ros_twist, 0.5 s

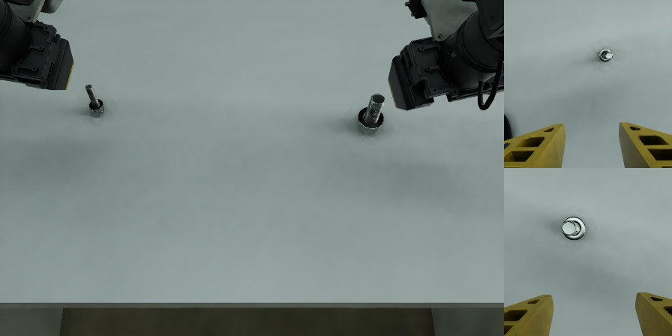R 387 -221 161, 29 7 -96, 25 -97 1, 56. L 407 241 154, 23 -5 -97, -20 -98 1, 38. Camera 3 -4 719, 45 -1 -89, 0 -100 1

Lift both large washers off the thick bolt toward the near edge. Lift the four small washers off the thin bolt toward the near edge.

right_twist: {linear: {x: 0.045, y: 0.049, z: -0.089}, angular: {x: -0.01, y: 0.08, z: 0.09}}
right_gripper: {position: 0.054}
left_twist: {linear: {x: 0.052, y: -0.044, z: -0.092}, angular: {x: 0.02, y: 0.11, z: -0.08}}
left_gripper: {position: 0.035}
